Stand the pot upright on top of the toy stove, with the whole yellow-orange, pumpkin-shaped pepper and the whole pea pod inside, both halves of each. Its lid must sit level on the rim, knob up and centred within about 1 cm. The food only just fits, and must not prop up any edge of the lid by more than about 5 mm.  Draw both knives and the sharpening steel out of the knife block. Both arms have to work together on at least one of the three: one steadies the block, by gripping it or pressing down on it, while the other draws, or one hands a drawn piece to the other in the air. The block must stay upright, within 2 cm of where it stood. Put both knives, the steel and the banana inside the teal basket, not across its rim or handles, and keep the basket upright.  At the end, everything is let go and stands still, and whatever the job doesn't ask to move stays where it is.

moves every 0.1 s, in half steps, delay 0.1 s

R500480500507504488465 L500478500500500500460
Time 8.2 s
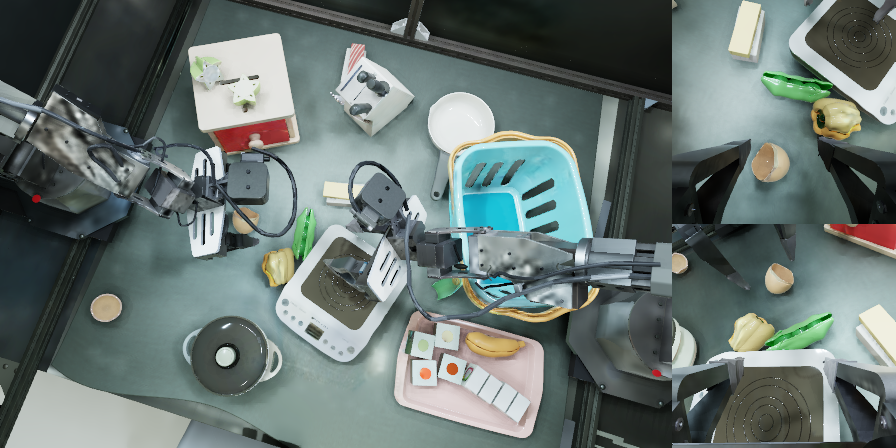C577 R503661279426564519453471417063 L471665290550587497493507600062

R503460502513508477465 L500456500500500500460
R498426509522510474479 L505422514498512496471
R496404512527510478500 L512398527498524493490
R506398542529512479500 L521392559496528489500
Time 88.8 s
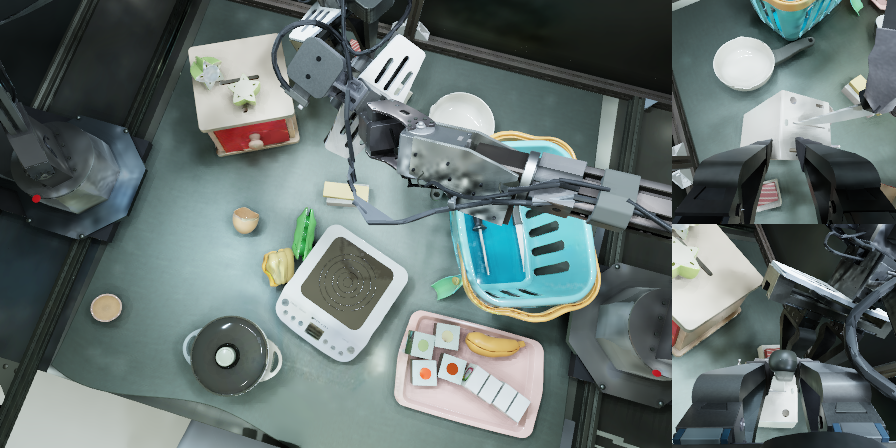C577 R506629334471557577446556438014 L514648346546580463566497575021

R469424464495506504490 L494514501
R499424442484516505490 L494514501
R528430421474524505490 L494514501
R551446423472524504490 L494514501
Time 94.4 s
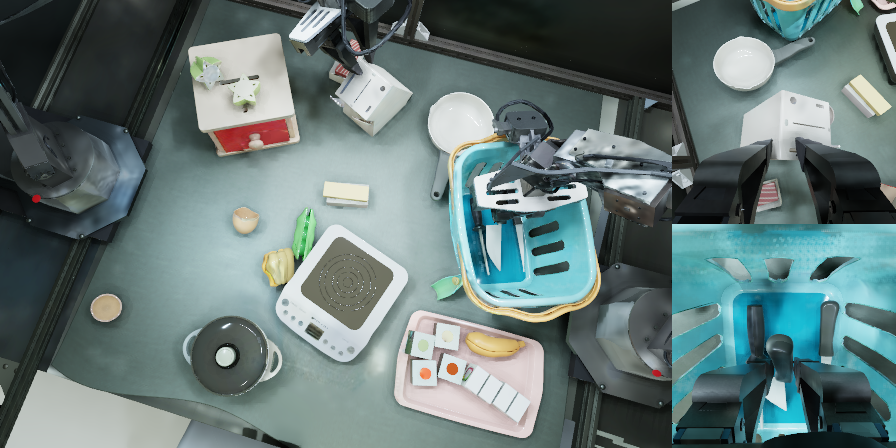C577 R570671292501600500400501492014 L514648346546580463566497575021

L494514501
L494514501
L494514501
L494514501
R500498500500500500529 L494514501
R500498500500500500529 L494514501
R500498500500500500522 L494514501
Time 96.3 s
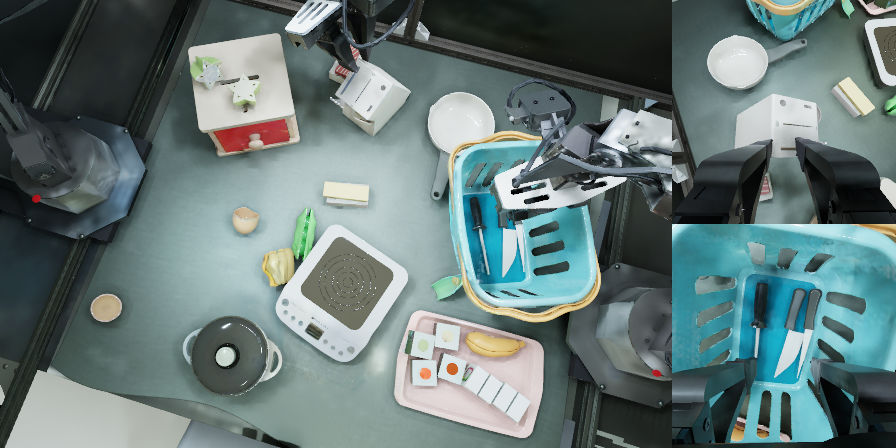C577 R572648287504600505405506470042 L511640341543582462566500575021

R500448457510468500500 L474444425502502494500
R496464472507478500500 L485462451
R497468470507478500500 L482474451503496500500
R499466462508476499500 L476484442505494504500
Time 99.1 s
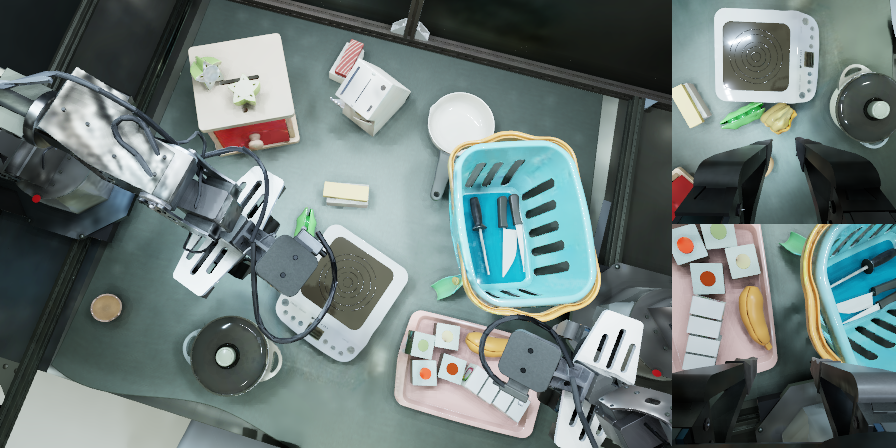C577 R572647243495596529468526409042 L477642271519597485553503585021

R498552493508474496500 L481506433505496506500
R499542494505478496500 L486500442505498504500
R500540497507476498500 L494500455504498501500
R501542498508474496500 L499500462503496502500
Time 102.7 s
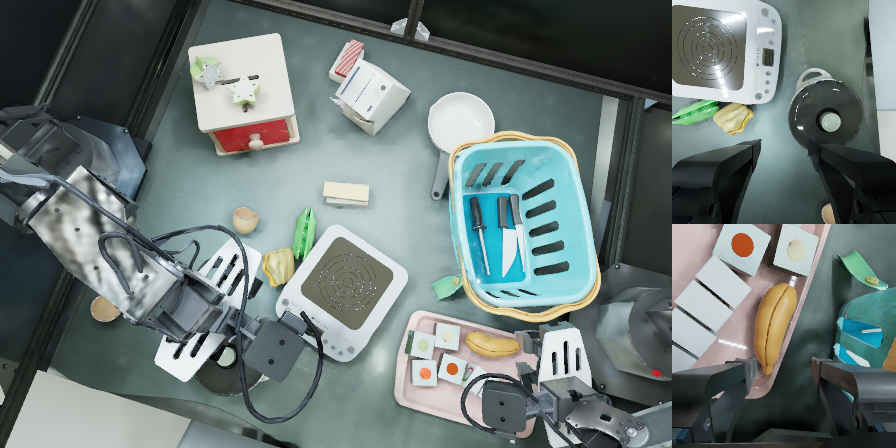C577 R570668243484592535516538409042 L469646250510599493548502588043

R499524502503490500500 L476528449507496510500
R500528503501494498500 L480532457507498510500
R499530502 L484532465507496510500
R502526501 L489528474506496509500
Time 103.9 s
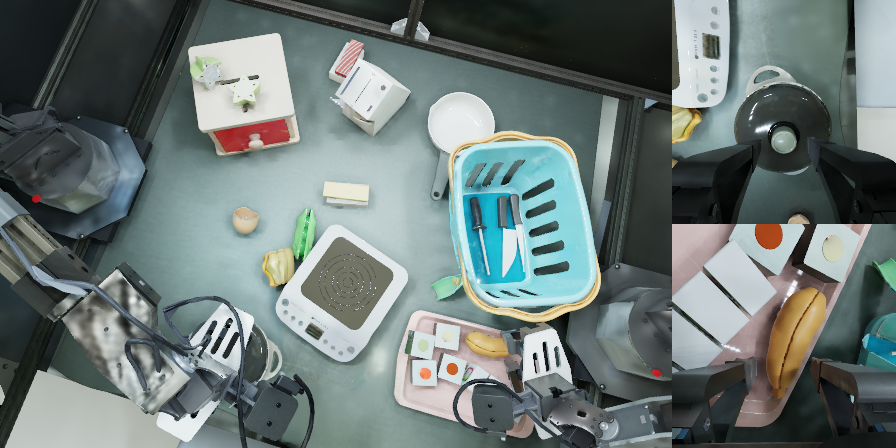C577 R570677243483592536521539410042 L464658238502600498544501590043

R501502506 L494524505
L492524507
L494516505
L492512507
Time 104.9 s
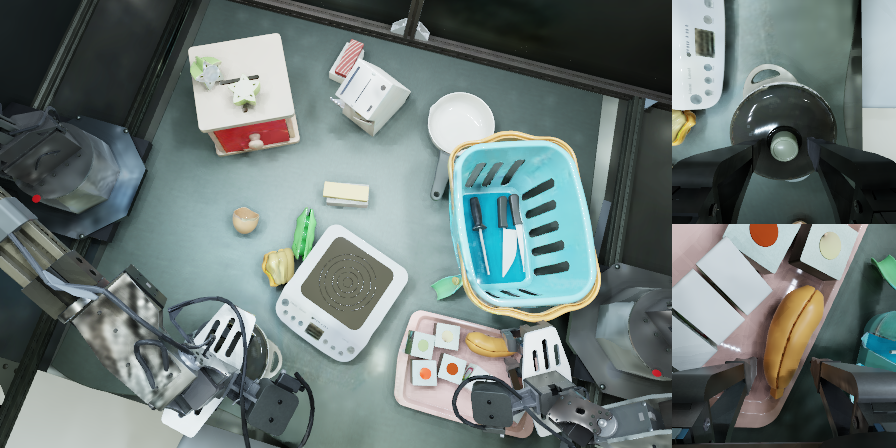C577 R570677243483592536520539410042 L464662239501600499544501590043

hold
hold
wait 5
R500500500500500500460 L500498500500500500460
R498500499499500502460 L500498500500500500460
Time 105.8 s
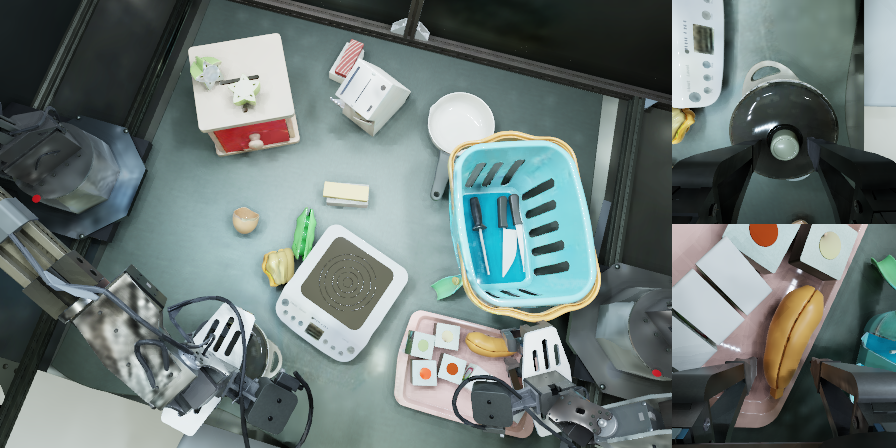C577 R570677243483592536520539410028 L464662239501600499544500590029

R500500500500500500473 L500498500500500500471
R502500501500500500475 L501498498500500500475
R502500501500500500475 L501498498500500500475
R500500500500498500476 L501500498500500500475
R501476498 L500476500
R500454497 L499452504
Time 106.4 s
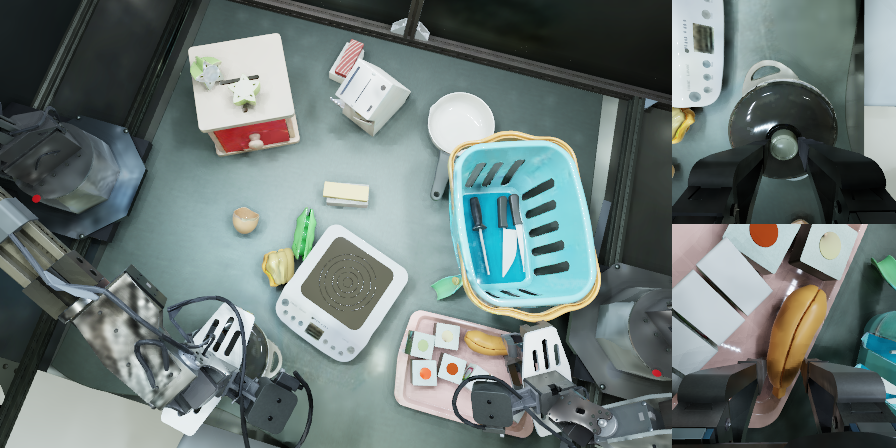C577 R570677244484592536521539410025 L463662239500600500544500590025

R499430494 L489442524
R494416491 L482438544495500494490
R493418492 L476450555496500495490
R495418496 L476472567497496498490
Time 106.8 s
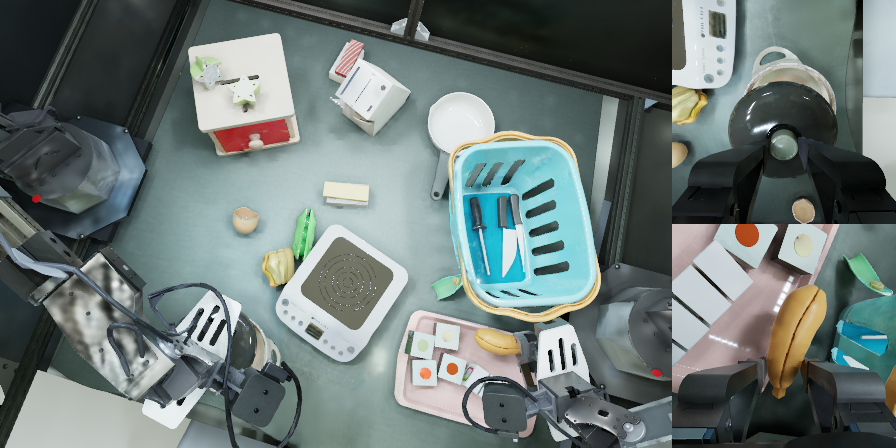C577 R571665244485592537521539410025 L459654245500600500545500589025

R500414503 L475490576498494499490
R501412508 L472496579498494499490
R498432506 L481498558
R500440523493504502490 L484514553498488499490
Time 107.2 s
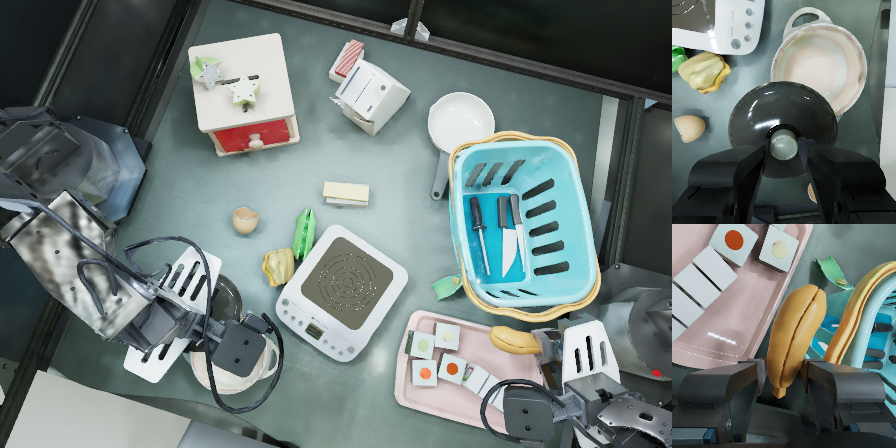C577 R572653246485592536522539411025 L454653257500600500542500591025

R502440540490506500490 L485528556498482499490
R503434552486508499490 L483536565498476499490
R501450536490506500490 L489526547500482497490
R499470544488508499490 L494530528500490497490
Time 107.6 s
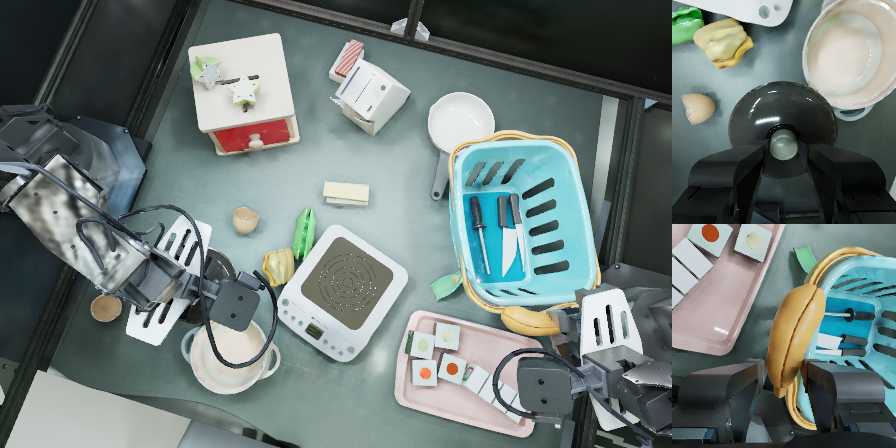C577 R574644254489594531520533408025 L451658266501600499532500595025

R498482556484506498490 L497540518
R499486574481512498490 L498550519500496500490
R493486555484510501490 L501540516
R491500551486508499490 L502536511
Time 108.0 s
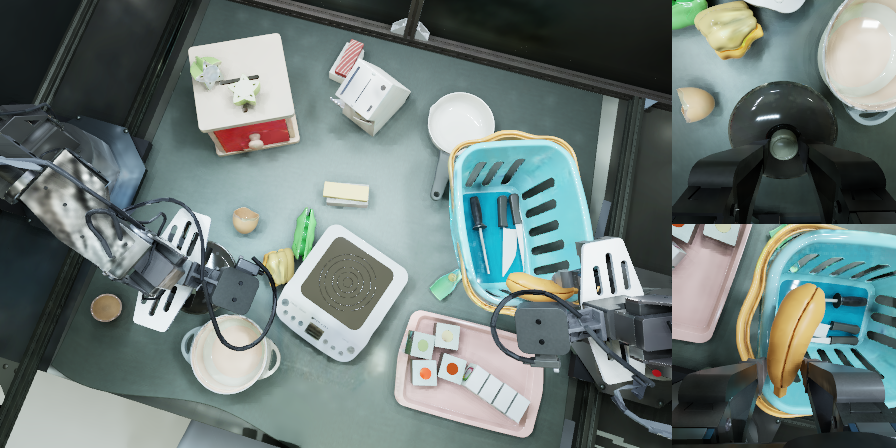C577 R576643265493597523515524404025 L451664268502600499530501595025

R489516557484506498490 L501538508
R492524570482510497490 L500542507
R490516553487508500490 L500532507
R486524547489506502490 L500534507
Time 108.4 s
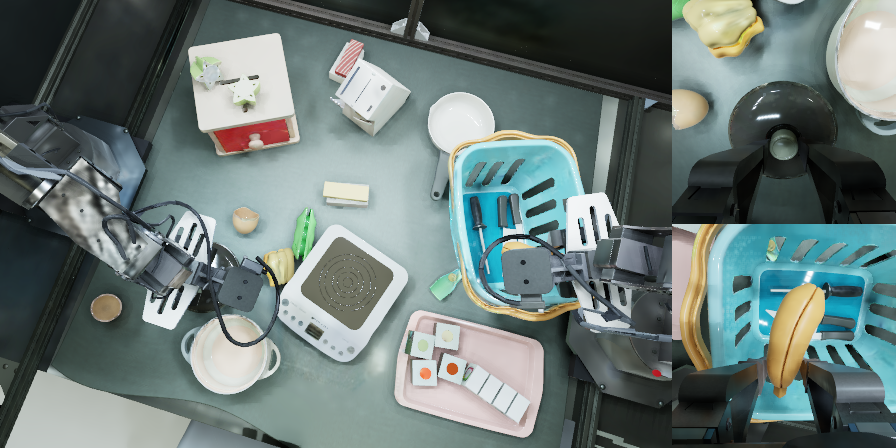C577 R577648275498599514511514402025 L451669268502600499530501595025

R485534549492502501490 L500540507
R488534552493504502490 L500538507
R490542540 L500524507
R491550531 L502512507
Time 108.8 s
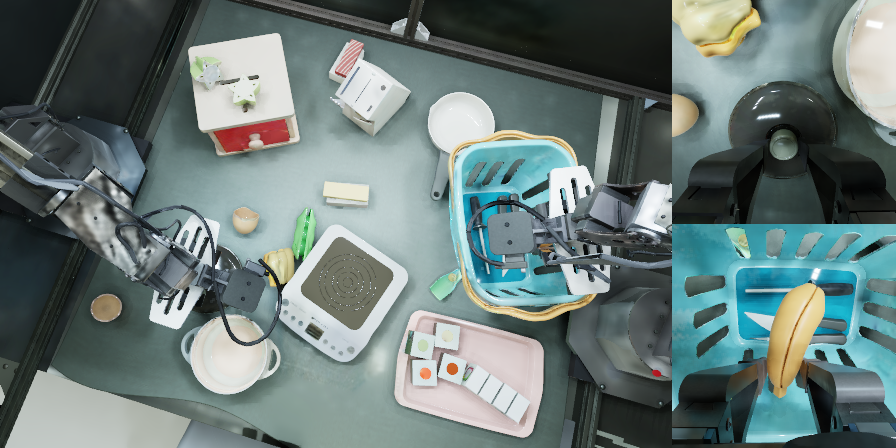C577 R576655283498599510510510401025 L451674268502600499530501595025

R493554520 L500508507
R496552509 L500508507
R496534502 L501506508
R494530501 L498506509
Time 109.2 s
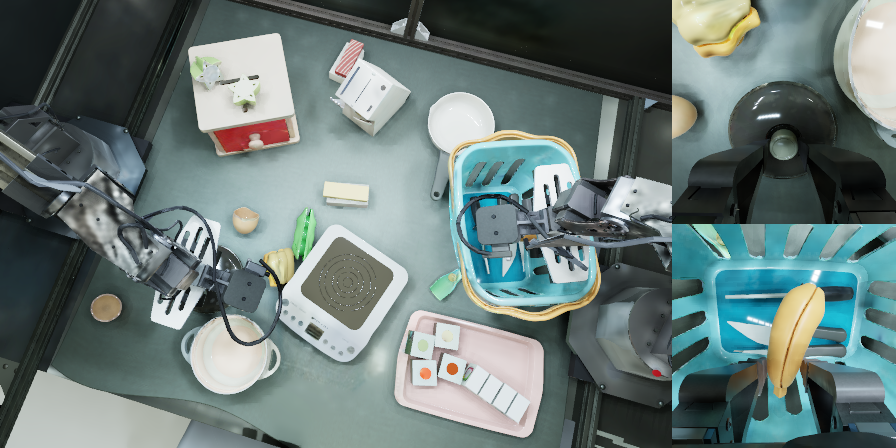C577 R576664285498600510510510401025 L451674268502600499530501596025

R496528499 L500506507
R496530499 L500504503
R497520500
R494514501
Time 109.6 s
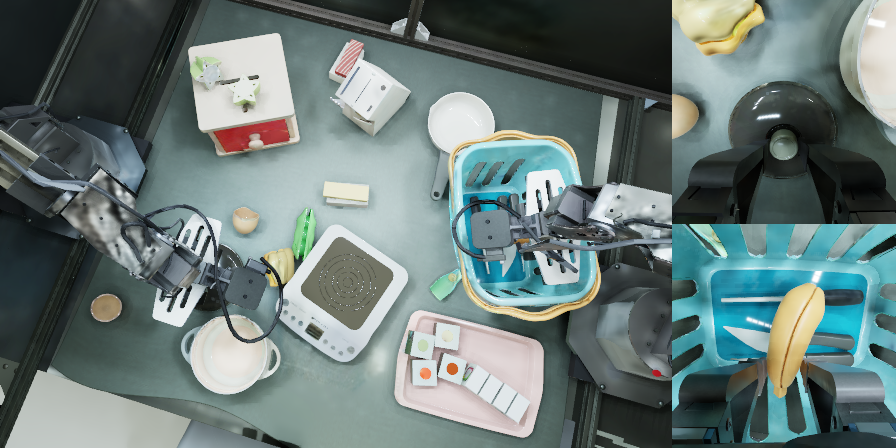C577 R576668285498600510511510401025 L451675269501600499530500596025

R494514501
R497516500
R496516499
R497514500
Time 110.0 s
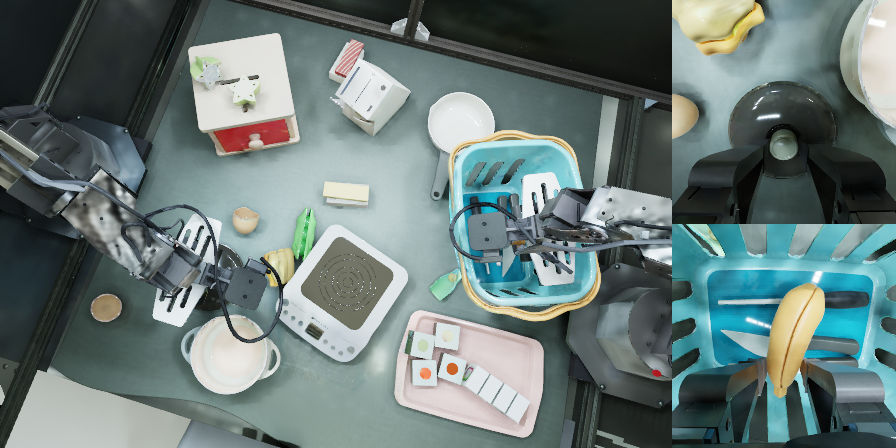C577 R576671285498600510511510401025 L451675269501600499530500596025

R494514501
R497512500
R498506499
hold
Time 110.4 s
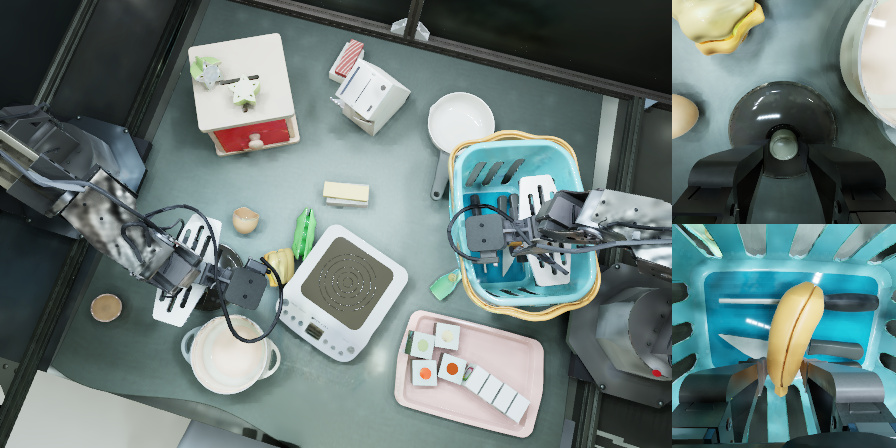C577 R575673285497599510511510401025 L451675269501600499530500596025

hold
hold
R498502499500500500523 L500500500500500500519
R497502500500500500523 L500498500500500500519
R498502499500500500518 L499500502500500500516
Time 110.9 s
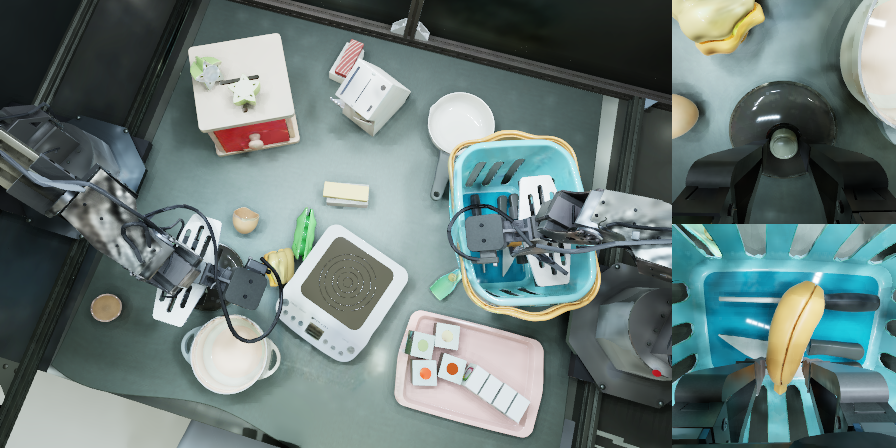C577 R575673285498600510510510401043 L451675269501600499530500596041

hold
hold
hold
hold
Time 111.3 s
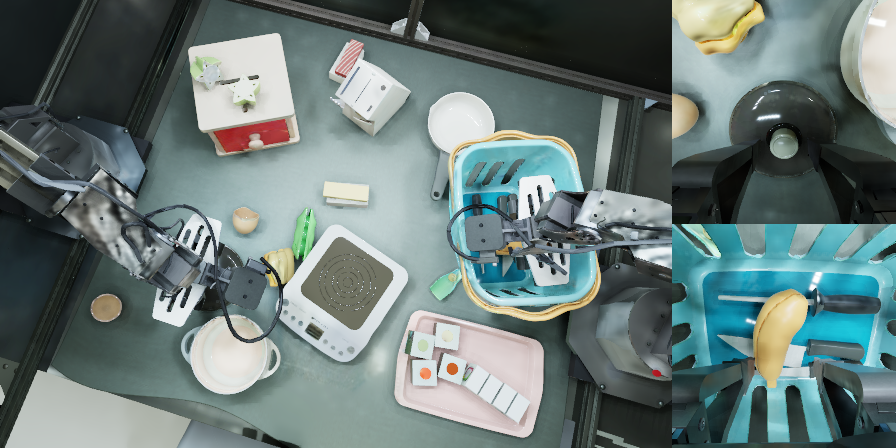C577 R575673285498599510510510401046 L451675269501600499530500595043

R497472500 L500476500
R500448500 L501452498
R495422504 L509432472498494499500
R492412504 L522422441497490498500
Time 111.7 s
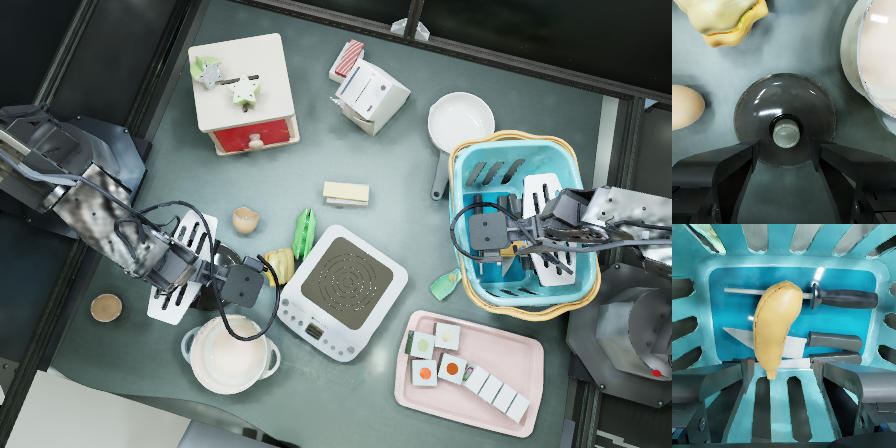C577 R576665285499600509509509401046 L451668268500600500527500596043

R497412513 L525432421497492498500
R500414523 L524448413497494498500
R504420531 L521462416498492499500
R508422542 L521472416500492497500
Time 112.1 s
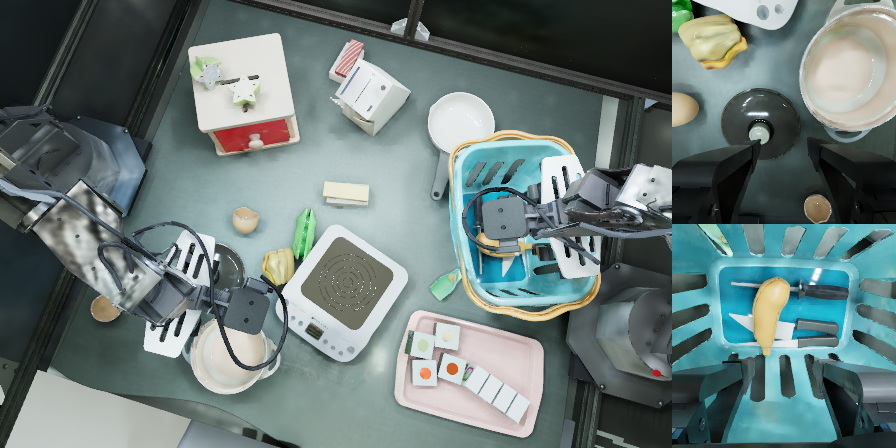C577 R577654287499600509511509401046 L454661257500600500522500597043

R509422547 L523480414498492499500
R514422551 L524482413498494499500
R508444536 L515486438
R508448536 L516490437498494496500
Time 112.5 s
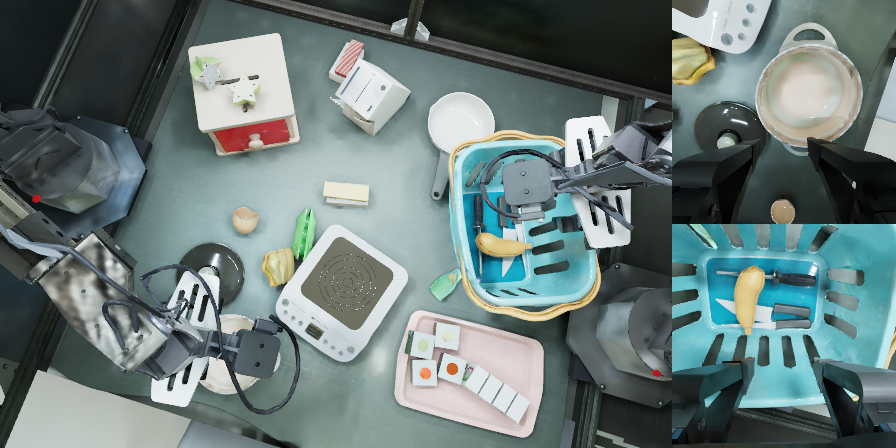C577 R579642294498600509510509401046 L457659244500600501517500598043

R506448538 L520494427498492496500
R508450539 L519496426497494498500
R505466526 L515500434497494498500
R499482514 L514506445497492498500
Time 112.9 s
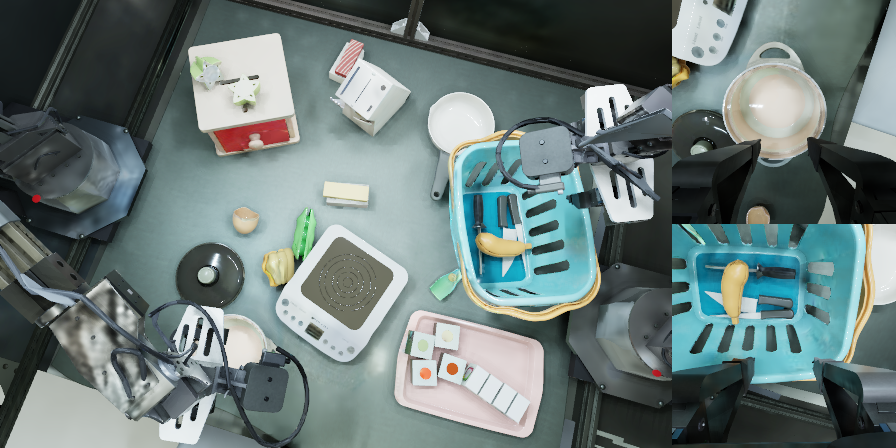C577 R580637299498600509510509401046 L459660235500600500513500599043

R495490506 L511506453498494499500
R495490506 L509502459497496498500
R495490506 L506496469
R498492506 L504498475
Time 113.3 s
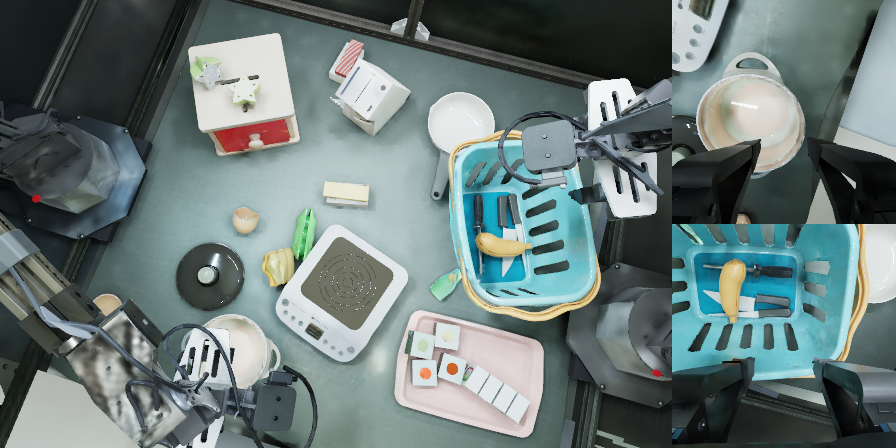C577 R580636299497600509510509401046 L461663230499600501510499599043

R499494504 L505500476
R498496503 L505500476
L504498475
L504500475
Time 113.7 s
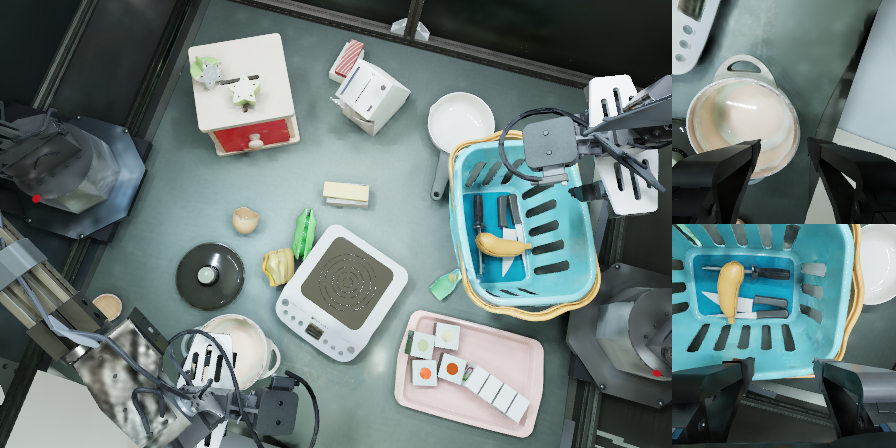C577 R580636300497600509510510401046 L461665229499600501510499600043

L504500475
L504496478
L502492481
L503490482
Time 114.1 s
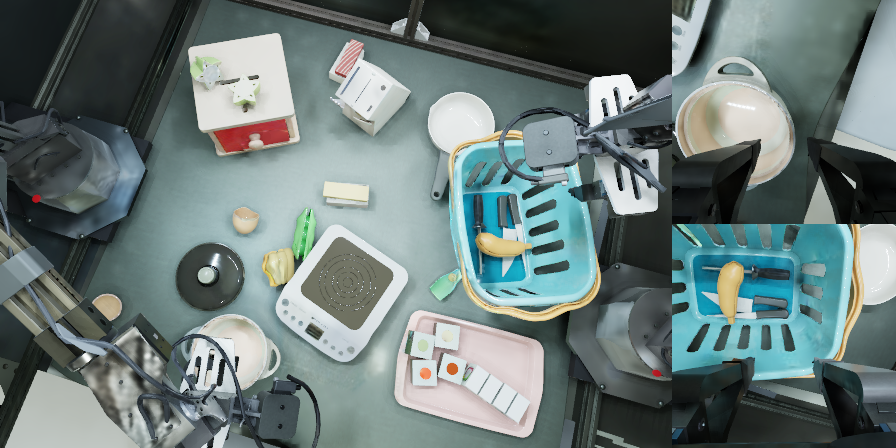C577 R580636300497600509510510401046 L461667228499600501510499599043

L502488484
L502488484
L502486484
L500490487
L500492493
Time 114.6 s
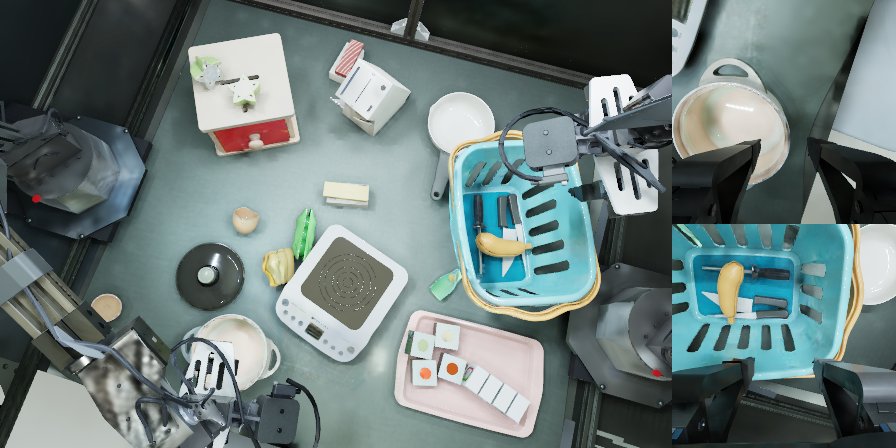C577 R580636300497600509510510401046 L462666226500600500510500599043

L502494497
L501496498
hold
hold
L501506498500498500488
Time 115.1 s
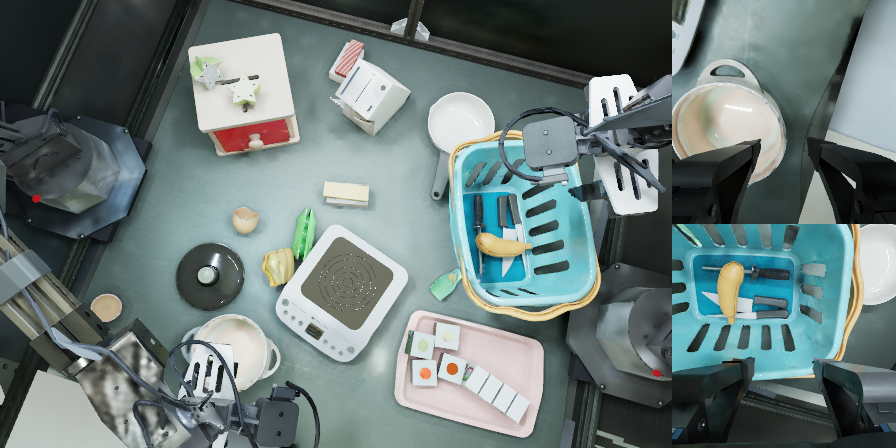C577 R580636300497600509510510401046 L462666226500600500510500600043

L501514498500500500488
L503518500500500500493
L499524502
L496528505
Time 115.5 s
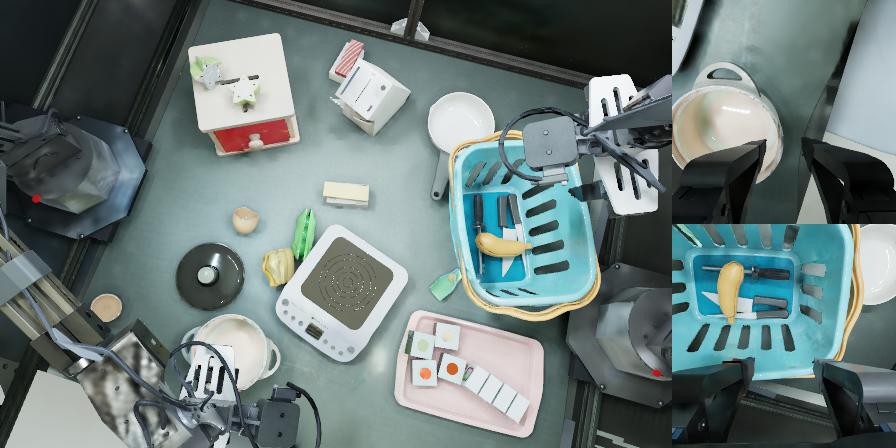C577 R580635300497600509510510401046 L462666225502600498509502600032

L495528506
L496532509
L493530510
L493524510
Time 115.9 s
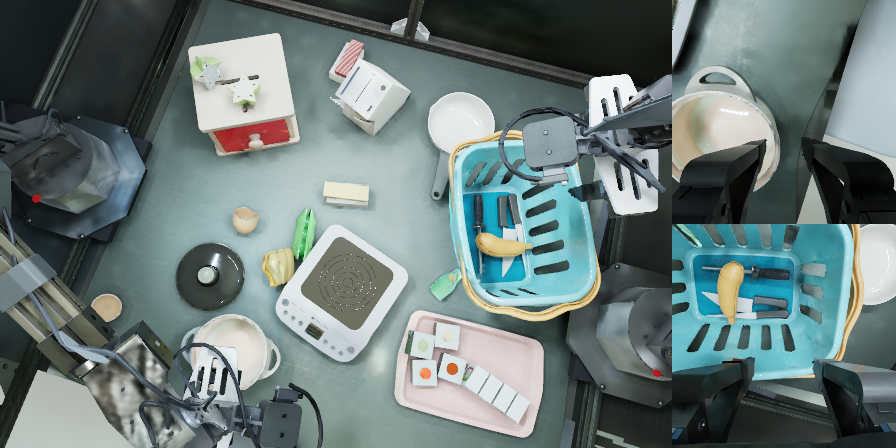C577 R580635300497600509510510401046 L463668224502600497509502600032

L492520511
L492518511
L492516511
L492516511
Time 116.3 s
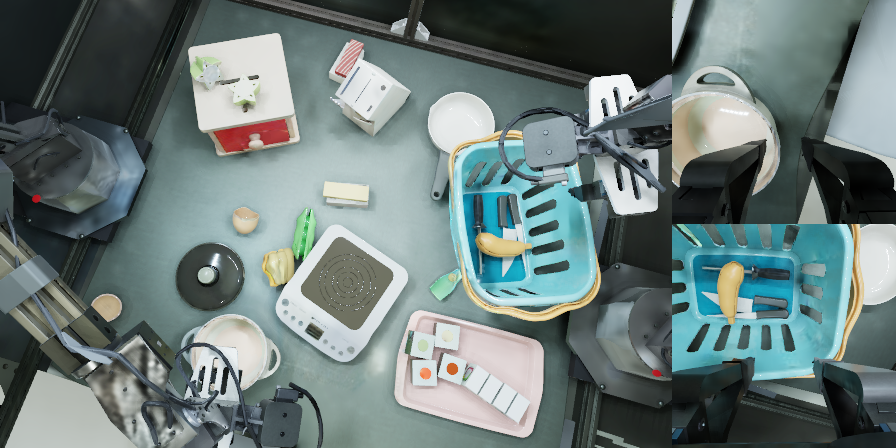C577 R580635300497600509510510401046 L463669225502600498509502600032

L497512508
L498508506
L498504503
hold
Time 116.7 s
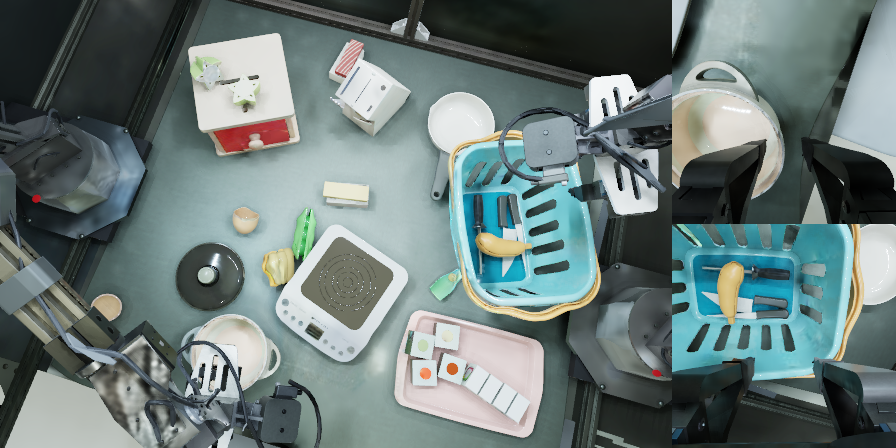C577 R580635300497600509510510401046 L462671226501600499509501600032

hold
hold
L500500500500500500468
L500500500500500500468
L500500500500500500482
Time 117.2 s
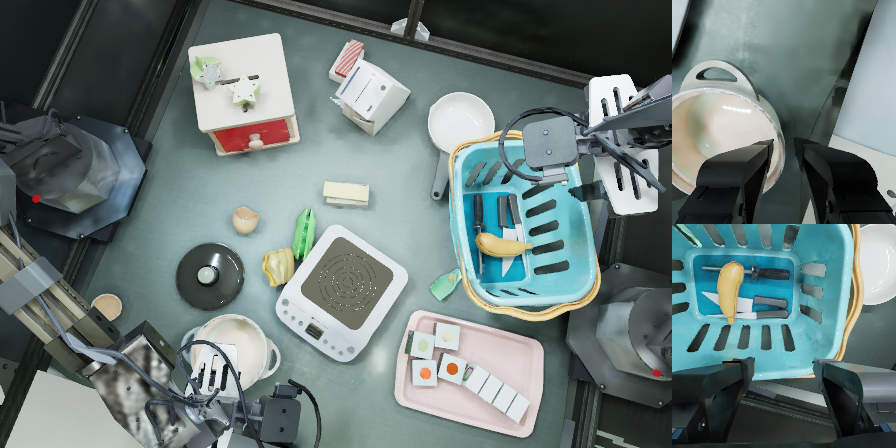C577 R580635300497600509510510401046 L462671226501600499509501600003

hold
hold
hold
L500478500504500498498
L500458503508500499498
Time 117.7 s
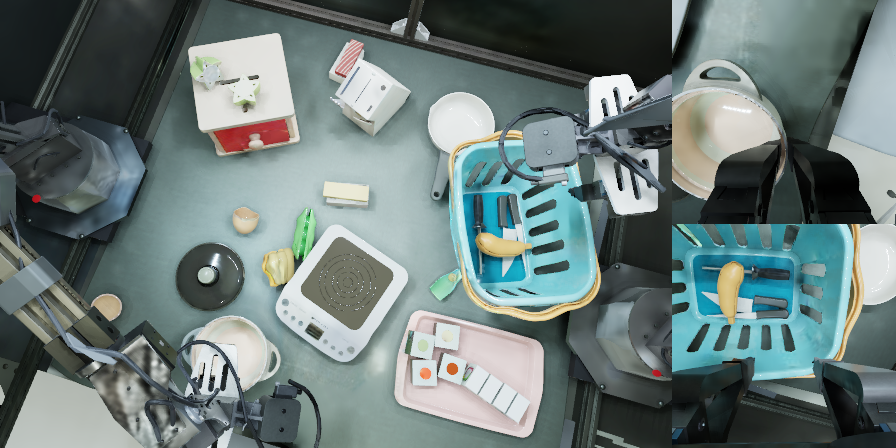C577 R580635300497600509510510401046 L462671226501600500510500600003

L518434509507490498498
L538416509502480497499
L558418519498474496499
L574424529495474494499
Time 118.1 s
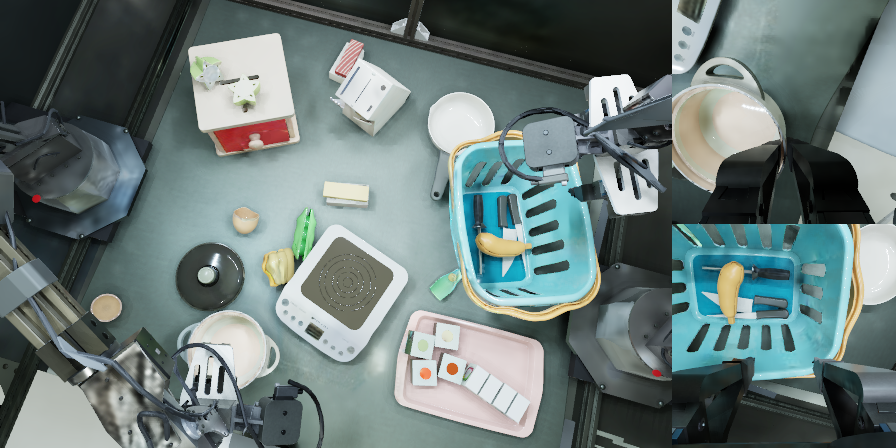C577 R580635300497600509510510401046 L464662229499600506502494600002

L571438529495476494499
L573444530495476494499
L576450533494476495499
L574460531495478496499
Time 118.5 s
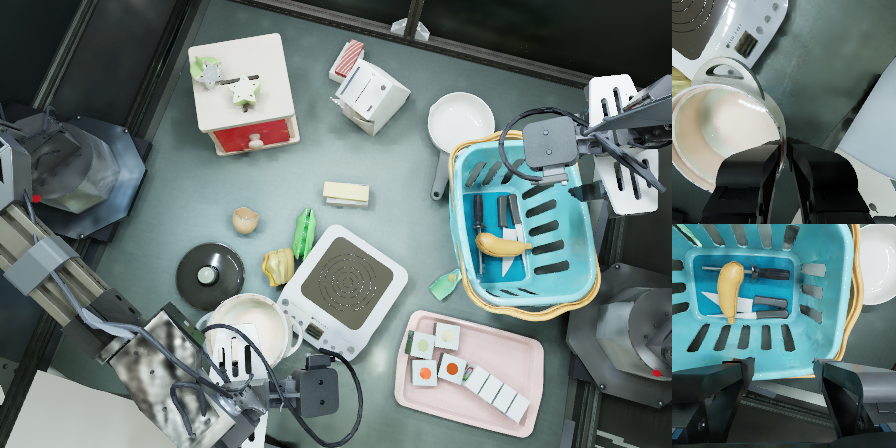C577 R580635300497600509510510401046 L476655234499600505489495599002

L573472536497476498499
L578476537498476496499
L570480533498478496499
L575480537498476496499
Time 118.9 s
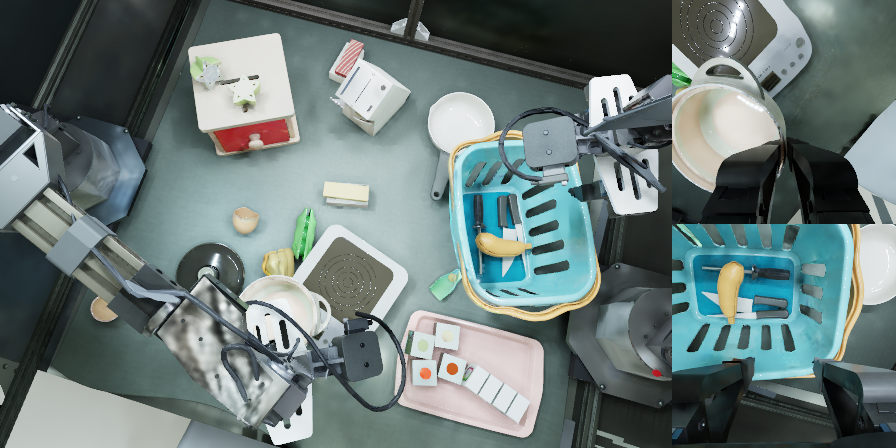C577 R580635300497600509510510401046 L487652241499600505476495597002

L578480539498476496499
L573482536497478498499
L575486540498476496499
L578490539498474496499
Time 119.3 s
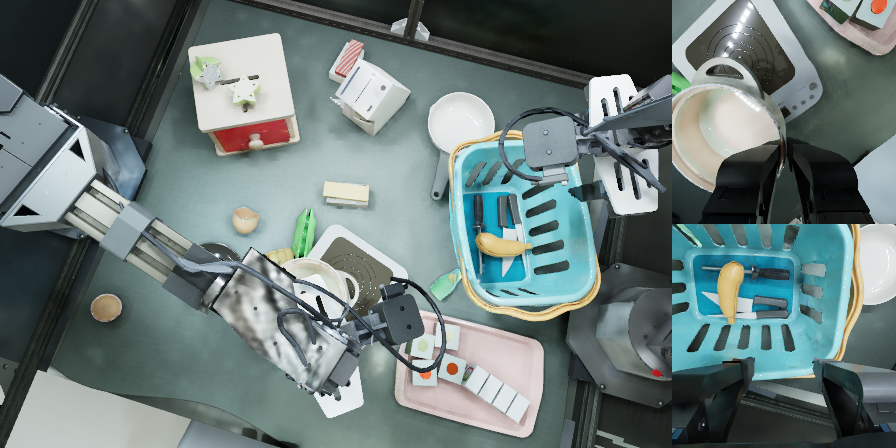C577 R580635300497600509510510401046 L499652247498600505463495593002

L569492535498478496499
L565500534498476496499
L557506528498474496499
L547504521498480496499
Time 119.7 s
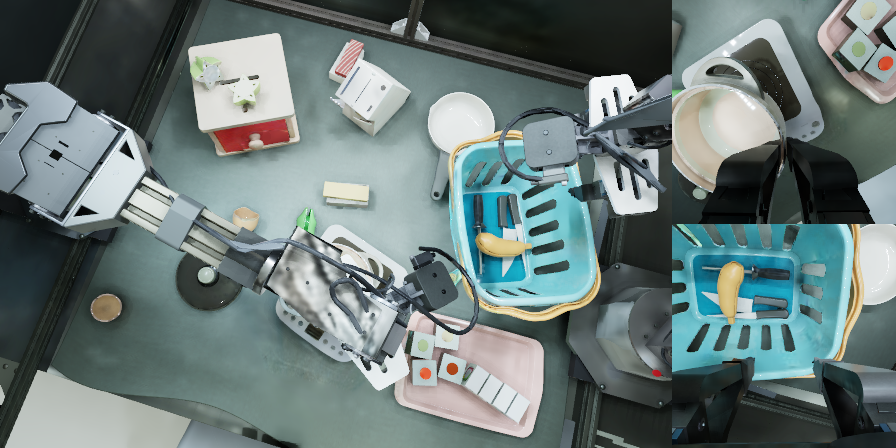C577 R580635300497600509510510401046 L509655253498600505450495587002

L536508515497486498499
L530508510498490496499
L524508508498490496499
L521500506496494495499
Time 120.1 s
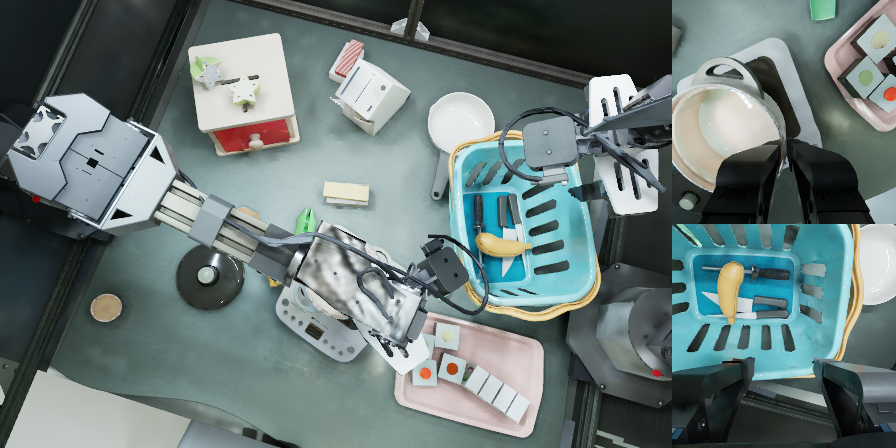C577 R580635300497600509510510401046 L512659255496600505445494583002

L516498505496496495499
L512500504498496496499
L509502504
L506506505
